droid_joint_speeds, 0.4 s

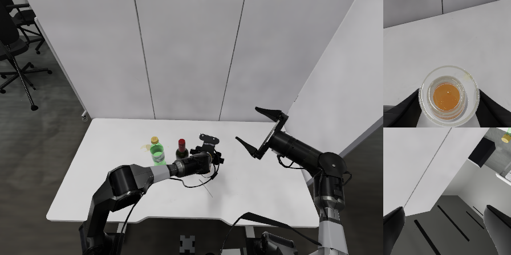R joints -17 58 -59 85 68 62, 263 -185 466, 64 77 -2, -65 52 -55, 98. L joints -61 119 -92 47 41 -71, 357 -92 161, 66 -21 -72, -31 -95 -1, 61. Camera -120 -18 898, 65 1 -76, 3 -100 1

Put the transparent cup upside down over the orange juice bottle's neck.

[0.00, 0.00, 0.00, 0.00, 0.00, 0.00, 0.00, 0.00, 0.01, 0.04, 0.01, 0.00, -0.01, 0.00]
